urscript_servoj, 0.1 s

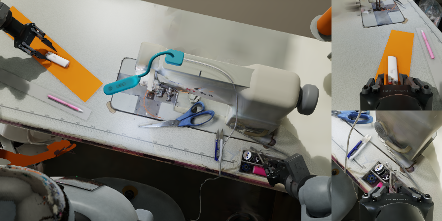R joints -117 31 57 108 18 -31 -45, 285 -425 30, 33 28 -90, 65 -76 0, 16. L joints 166 47 -64 -44 -69 -44 66, 473 311 20, -16 -65 -74, -97 23 0, 37. Camera 69 -165 1267, 24 6 -97, 23 -97 0
servoj([-2.0502, 0.5370, 1.0016, 1.8836, 0.3157, -0.5472, -0.7910]) # right
rq_move(215) # right
servoj([2.8986, 0.8191, -1.1251, -0.7716, -1.2129, -0.7641, 1.1516]) # left
rq_move(162) # left

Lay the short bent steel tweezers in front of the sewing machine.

servoj([-2.0074, 0.5183, 0.9219, 1.8605, 0.3450, -0.5428, -0.7401]) # right
rq_move(217) # right
servoj([2.8166, 0.7851, -1.1142, -0.8407, -1.1912, -0.7358, 1.1697]) # left
rq_move(149) # left
